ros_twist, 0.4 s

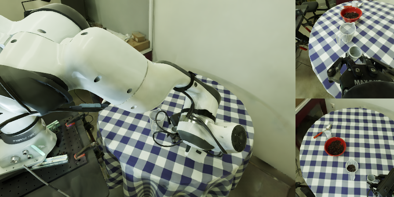R 538 -267 81, 5 68 -73, 99 -10 -2, 41. Camera 194 -562 672, 41 64 -65, 84 -54 0

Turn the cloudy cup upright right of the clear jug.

twist: {linear: {x: -0.021, y: -0.014, z: -0.033}, angular: {x: 0.19, y: -0.03, z: -0.01}}
gripper: {position: 0.001}
